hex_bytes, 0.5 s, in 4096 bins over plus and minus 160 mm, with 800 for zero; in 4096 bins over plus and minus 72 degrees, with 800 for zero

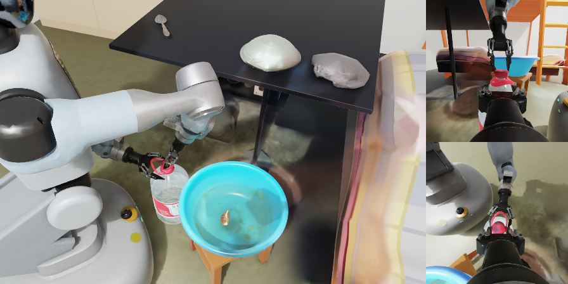R -174 986 825, -43 90 8, 20 0 98, 47. L -174 1044 827, 92 15 -35, -35 0 -94, 79. Camera 1339, 1 72 69, 100 -1 0

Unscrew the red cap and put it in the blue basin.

8417FE78C7F980380BFAD80B7FE8087FE805803464
